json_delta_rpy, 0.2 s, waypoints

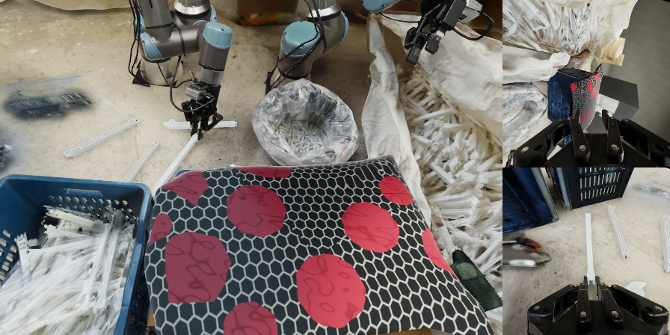R 301 -44 40, 43 -17 -88, -36 -93 1, 18. L 318 462 423, 89 -29 -36, 42 22 88, 49. Camera 924 147 842, -55 -1 -84, -11 99 6

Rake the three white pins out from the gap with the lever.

{"right": {"position": {"x": -1.2, "y": 1.1, "z": -15.9}, "rotation": {"roll": -0.6, "pitch": -1.9, "yaw": -1.4}, "grip": 0.00}, "left": {"position": {"x": 0.0, "y": -0.1, "z": 0.0}, "grip": 0.55}}
